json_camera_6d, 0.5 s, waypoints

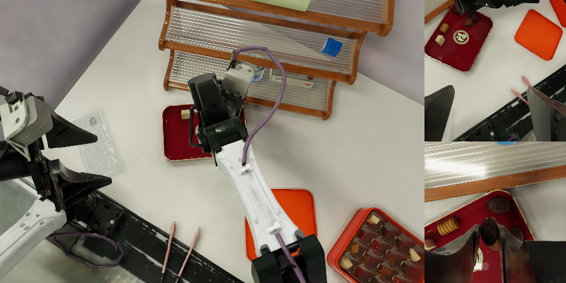R 43 -93 721, 28 -50 82, 93 36 -9, 21. L -193 27 451, 84 -19 51, 46 76 -46, 86. Camera 761, 0 -27 -96
{"right": {"position": [0.043, -0.093, 0.721], "rotation": [0.250, -0.789, -0.561, 0.928, 0.361, -0.093], "gripper": 0.021}, "left": {"position": [-0.193, 0.027, 0.451], "rotation": [0.298, -0.623, -0.723, 0.459, 0.758, -0.464], "gripper": 0.086}}

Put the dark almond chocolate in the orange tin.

{"right": {"position": [0.172, 0.062, 0.651], "rotation": [0.142, -0.921, -0.363, 0.984, 0.170, -0.048], "gripper": 0.015}, "left": {"position": [-0.193, 0.027, 0.451], "rotation": [0.299, -0.622, -0.724, 0.459, 0.758, -0.463], "gripper": 0.086}}
